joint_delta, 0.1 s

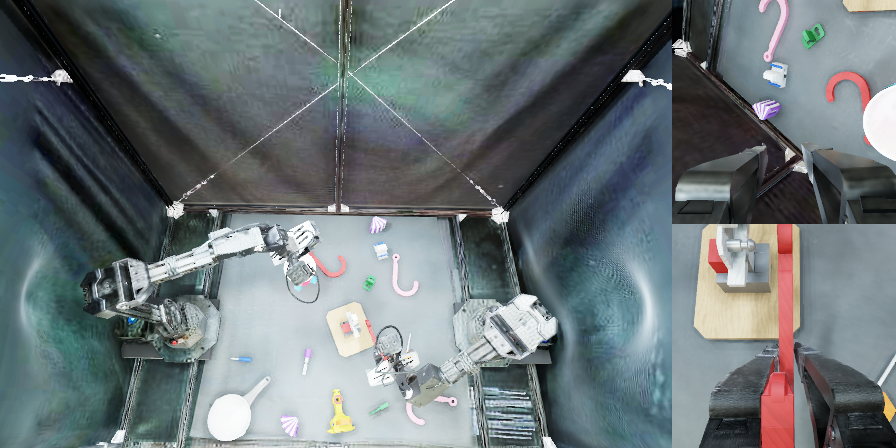R joints 34 11 31 133 -64 -49, -66 -124 70, 59 30 -75, 39 -92 -6, 9. L joints 24 -11 12 0 47 88, 187 62 275, 24 -58 -78, -34 70 -63, 25. Camera -219 16 1240, 44 -1 -90, 1 -100 1

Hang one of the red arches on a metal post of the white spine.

R493501496499502499491 L500500500500500500499
